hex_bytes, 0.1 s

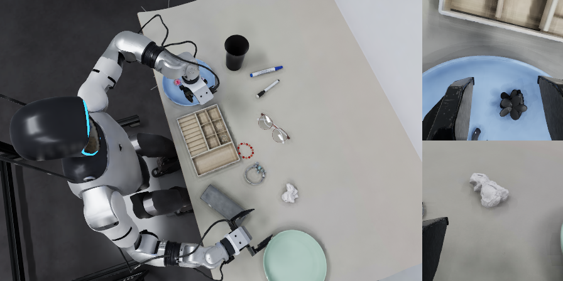R 145 825 -33, 83 21 52, 55 -13 -83, 83. L -48 841 382, 12 98 -13, -82 3 -57, 41. Camera 913, 0 97 26, 100 0 0

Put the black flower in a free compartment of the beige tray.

80080080080080080000076D8238317D479184E812
